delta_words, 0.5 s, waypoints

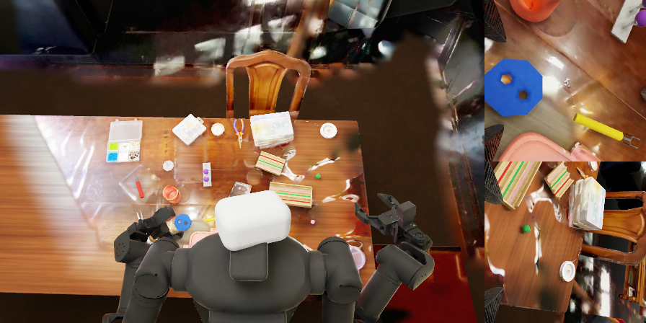R 457 1113 267, -30 58 76, 93 1 36, 92. L -289 1319 207, 42 87 26, 52 1 -85, 92. Camera 1345, -1 94 35, 100 1 0

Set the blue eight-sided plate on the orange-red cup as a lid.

L right 15 down 18 away 3 tipright 1 close 4
